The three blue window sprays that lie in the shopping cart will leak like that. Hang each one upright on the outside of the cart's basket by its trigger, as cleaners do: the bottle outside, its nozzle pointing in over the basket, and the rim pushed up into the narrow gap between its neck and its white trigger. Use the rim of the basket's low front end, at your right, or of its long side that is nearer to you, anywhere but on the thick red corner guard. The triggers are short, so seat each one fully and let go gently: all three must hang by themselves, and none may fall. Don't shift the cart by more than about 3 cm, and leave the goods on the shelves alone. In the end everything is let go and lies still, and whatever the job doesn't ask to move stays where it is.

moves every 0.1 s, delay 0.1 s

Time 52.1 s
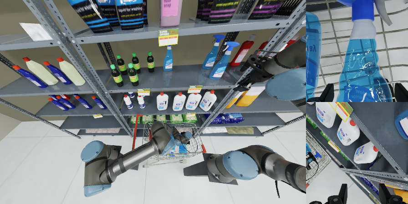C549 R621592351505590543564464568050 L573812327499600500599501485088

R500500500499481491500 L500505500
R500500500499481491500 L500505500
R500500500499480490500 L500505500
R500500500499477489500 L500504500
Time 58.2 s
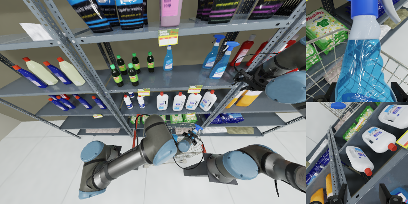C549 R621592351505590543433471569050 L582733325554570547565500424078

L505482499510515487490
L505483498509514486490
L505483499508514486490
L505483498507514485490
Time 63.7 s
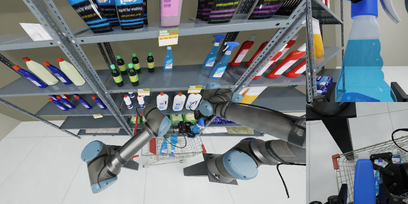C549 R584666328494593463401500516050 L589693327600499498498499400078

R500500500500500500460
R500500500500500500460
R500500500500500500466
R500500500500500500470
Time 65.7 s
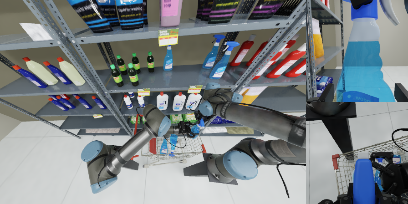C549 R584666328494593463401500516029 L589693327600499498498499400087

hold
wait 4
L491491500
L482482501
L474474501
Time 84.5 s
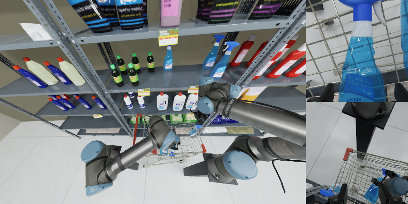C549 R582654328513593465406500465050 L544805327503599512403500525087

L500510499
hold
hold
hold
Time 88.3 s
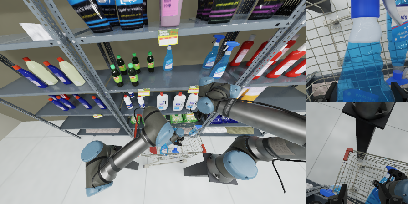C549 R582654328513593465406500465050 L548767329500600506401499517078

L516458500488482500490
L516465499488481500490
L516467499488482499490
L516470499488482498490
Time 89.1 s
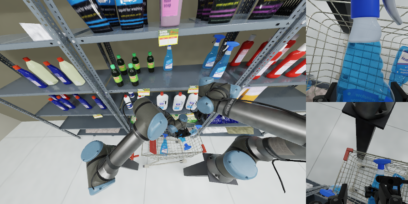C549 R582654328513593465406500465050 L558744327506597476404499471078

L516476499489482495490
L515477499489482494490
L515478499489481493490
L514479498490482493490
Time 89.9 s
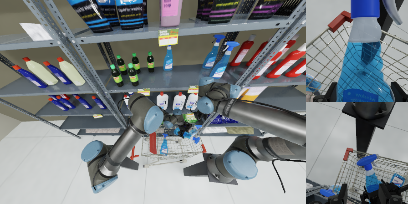C549 R582654328513593465406500465050 L568729325536585461427499432078

L514481499492482490490
L513481499492482490490
L513482500493482489490
L512484499493482489490
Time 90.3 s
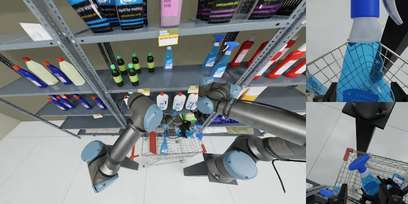C549 R582654328513593465406500465050 L573723325554575463444500417078

L513484499494482489490
L513484499495482489490
L512485499495482489490
L512485498496482488490
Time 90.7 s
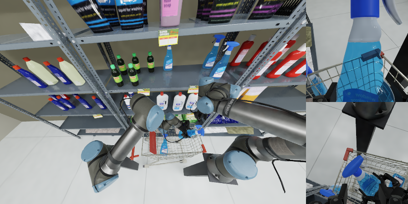C549 R582654328513593465406500465050 L578717325572564473465500406078

L511485498496482488490
L511485498498481488490
L510486499498482488490
L510486499499482487490
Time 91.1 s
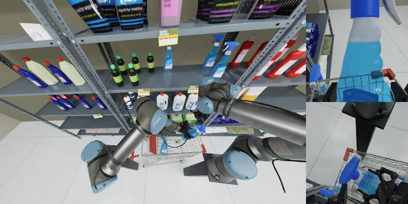C549 R582654328513593465406500465050 L582712324585552489487500401078

L510485500500482487490
L510485500501482487490
L509485500501482488490
L508485500502482487490
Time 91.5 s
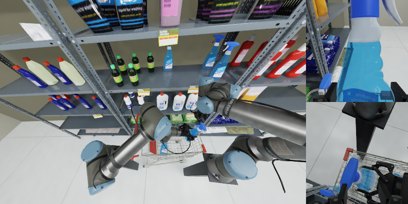C549 R582654328513593465406500465050 L585707324592537509510500401078

L507484500503482487490
L506485501504482487490
L505485500504482488490
L504484500504482488490
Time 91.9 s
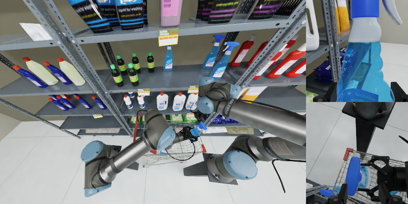C549 R582654328513593465406500465050 L588702324592522532533500405078

L503484500505482489490
L501489501503488493490
L500495500502495497490
hold
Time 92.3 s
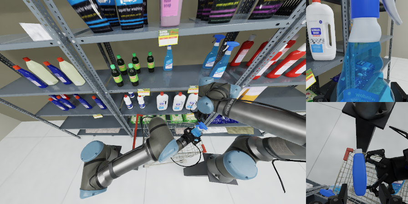C549 R582654328513593465406500465050 L588697324586510550550500413078

hold
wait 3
L500494502
L499489503500501499490
L498481504500502498490
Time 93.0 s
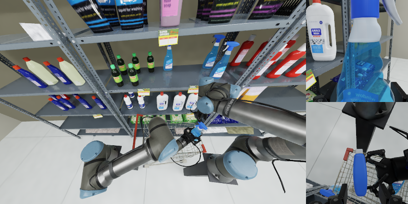C549 R582654328513593465406500465050 L588697325587509549549500413078

L498477505500502498490
L498473507
L497473508
L497476508
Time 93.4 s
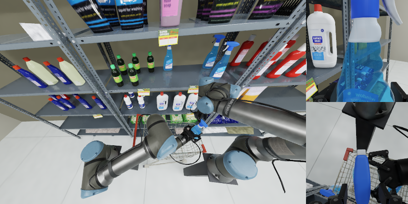C549 R582654328513593465406500465050 L587689327588508548548499412078

L497479507
L498484506
L499488504
L500493502
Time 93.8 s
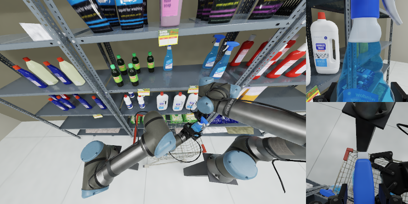C549 R582654328513593465406500465050 L586682329588508548548499412078

L500495501
L500497501
L500498501
hold
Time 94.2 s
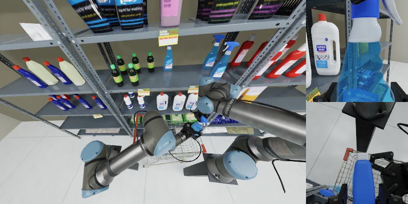C549 R582654328513593465406500465050 L586681330588508548548499412078

hold
R500500500500500500460
R500500500500500500460
R500500500500500500460
R500500500500500500466
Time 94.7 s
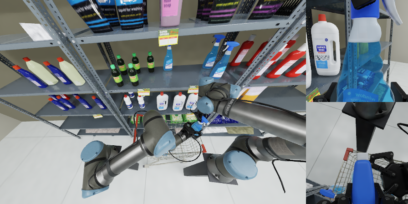C549 R582654328513593465406500465032 L586680330588508548548499412078

R499500500500500500470
R499500500500500500471
R499500500500500500471
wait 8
L500500500501501499514
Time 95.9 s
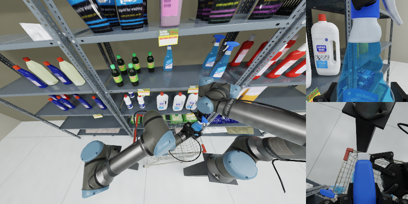C549 R582654328513593465406500465029 L586680330588508548548499412078

L500500500501501499510
L500499499500501499510
L500501499499500501507
hold
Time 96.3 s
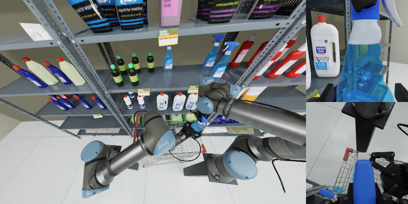C549 R582654328513593465406500465029 L586680330588507547547499412087

hold
hold
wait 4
L492491496
L484481492
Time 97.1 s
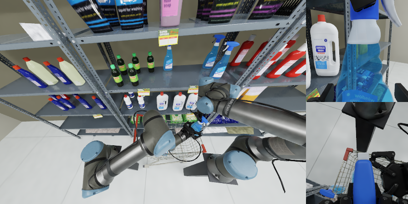C549 R582654328513593465406500465029 L586680329588508547547499412087

L477471488
L478470488
L478470488
L478470488
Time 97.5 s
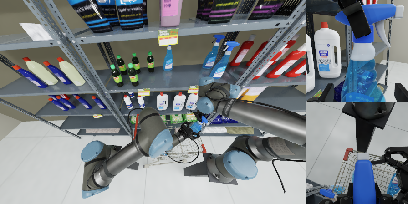C549 R582654328513593465406500465029 L579672326588508547547499412087

L486480492
L494490497
hold
hold
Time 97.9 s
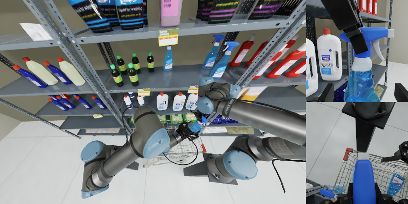C549 R582654328513593465406500465029 L574666323588508547547499412087

hold
R504503501500502500490
R514513504500508500490
R529528506500516500490
R545543505501525500490
R557552501501531500490
R566557493501535500490
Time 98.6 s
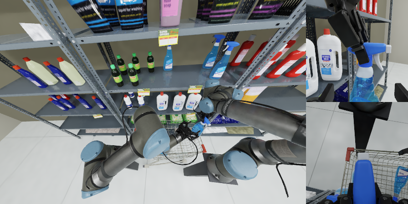C549 R593664330505593464401500486029 L574666323588508547547499412087

R569557483501537500490
R567554473501537500490
R559548467501535500490
R548541465501530500490
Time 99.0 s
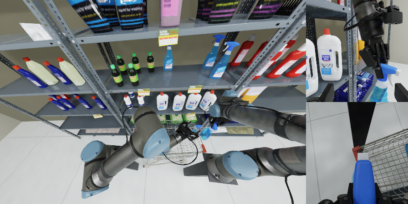C549 R617684324489594468405500531029 L574666323588508547547499412087

R535531469500523500490
R521519478500515500490
R509508489500507500490
R501502496
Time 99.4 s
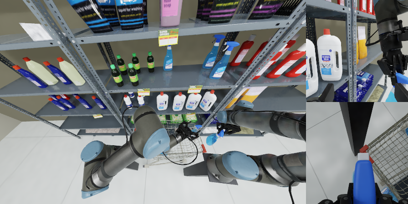C549 R630694315481594472416499555029 L574666323588508547547499412087

hold
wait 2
R499503501499501500490
R499509508500505500490
R497517517500511500490
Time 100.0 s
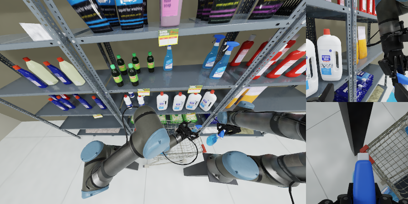C549 R630695315481594473417500556029 L574666323588508547547499412087

R496526525501517500490
R494534530500522500490
R494542532500525500490
R493547533500528500490
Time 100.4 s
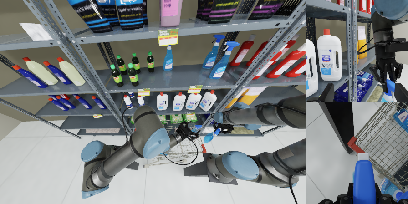C549 R628704324476595478431499573029 L574666323588508547547499412087

R492551530500529501490
R491553526499529502490
R491552520499528503490
R492549515498526503490
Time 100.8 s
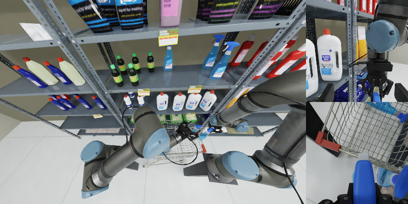C549 R625723334468594488461499592029 L574666323588508547547499412087

R492544510498524503490
R493538506498520503490
R494529502498515503490
R496518501499509502490
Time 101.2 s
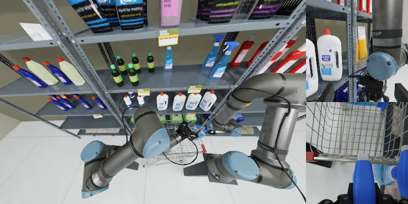C549 R622738338463593496489500599029 L574666323588508547547499412087

R498508501499504501490
R499502500
hold
hold
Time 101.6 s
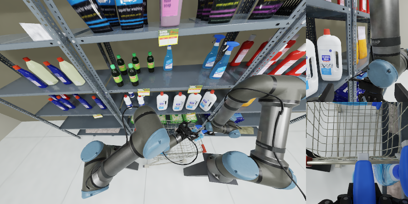C549 R622741338461592497494501600029 L574666323588508547547499412087

hold
R496501500500501500490
R493502501501502500490
R491504501
R491505499
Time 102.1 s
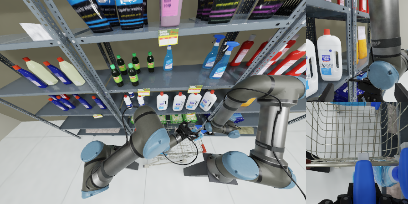C549 R620741339461592498496500600029 L574666323588508547547499412087

R492506499
R493507498
R495508499
R496508500
